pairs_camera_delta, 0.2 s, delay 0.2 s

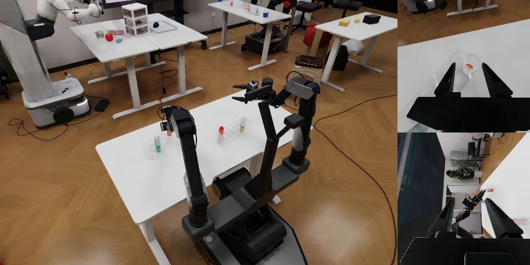R 203 -226 1434, -97 -15 19, 0 78 63, 63. L -172 -43 1458, -25 -5 97, 95 -20 24, 56. Camera 995, 0 -77 -64

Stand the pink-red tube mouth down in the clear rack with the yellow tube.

R: position x=+0 y=+0 z=+0 rotation rx=-0.1 ry=+0.1 rz=-0.1 grip=+1 | L: position x=-2 y=-2 z=+12 rotation rx=+0.5 ry=-0.3 rz=+0.2 grip=-4
